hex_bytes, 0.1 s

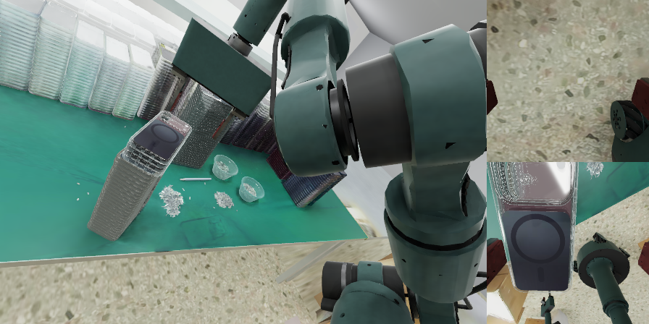R 25 196 403, 0 100 1, 100 0 -9, 86. L -225 890 -385, -19 97 13, 62 1 79, 86. Base. Head -60 52. Camera 551, 31 47 83, 83 -56 0

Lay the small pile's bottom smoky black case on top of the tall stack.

83A8E280C800800800000800800800800800800000800800800800800
